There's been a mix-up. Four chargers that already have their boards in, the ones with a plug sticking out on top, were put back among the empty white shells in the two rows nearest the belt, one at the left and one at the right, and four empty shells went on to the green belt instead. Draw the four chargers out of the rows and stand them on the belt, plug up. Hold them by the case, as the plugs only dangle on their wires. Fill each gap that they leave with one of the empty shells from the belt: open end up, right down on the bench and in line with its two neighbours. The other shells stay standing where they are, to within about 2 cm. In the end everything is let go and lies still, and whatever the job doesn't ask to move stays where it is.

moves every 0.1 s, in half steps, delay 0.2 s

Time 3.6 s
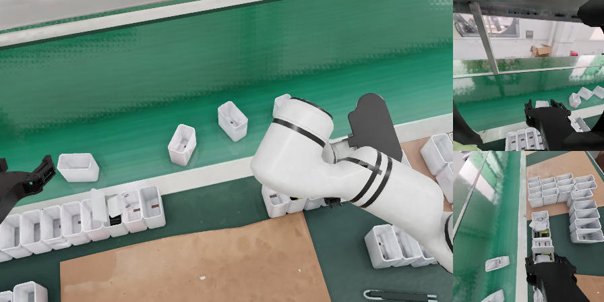C560 R543664329532590530523523405062e562600284 L424637323495558582600498507062e421636233

R502508500500500502460
R500504500500500500460
R500502500500500500460
R500502500500500500460
R500502500500500500460
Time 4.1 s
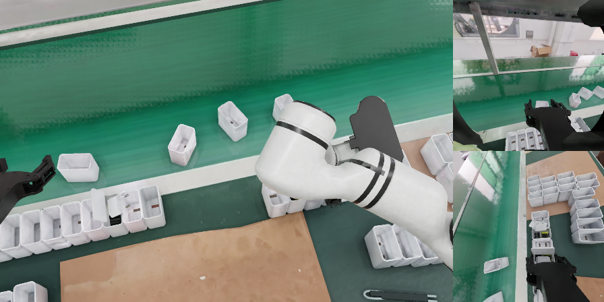C560 R544665330531590530523523405058e564600284 L424637323495558582600498507062e421636233

R506500501
R510500501
R514498502
R508498501
Re506490501
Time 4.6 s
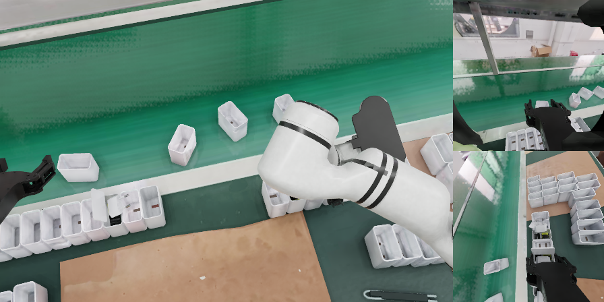C560 R545665330531590530523523406058e564600284 L424637323495558582600498507062e421636233

Re504490500
hold
hold
hold
R500492500
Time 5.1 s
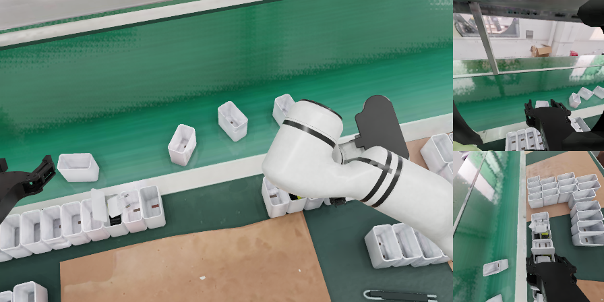C560 R546665330531590530523523405058e565598284 L424637323495558582600498507062e421636233

R500484500
R500464500
R498450500
R498440500
R498438500
R497448530500490500490e493452495
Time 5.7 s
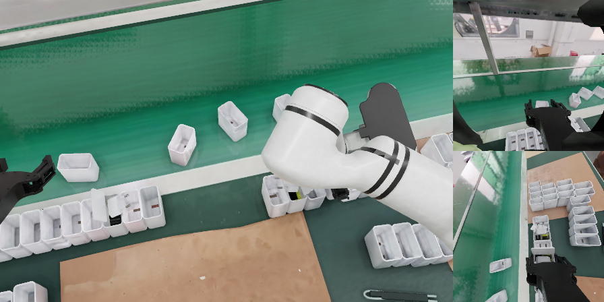C560 R546658330531590530523523406058e564594284 L424637323495558582600498507062e421636233

R495460558500480500490e489458495
R508484589504470502490
R520508605502462502490
R546522602500460500490
R557522595502458500490
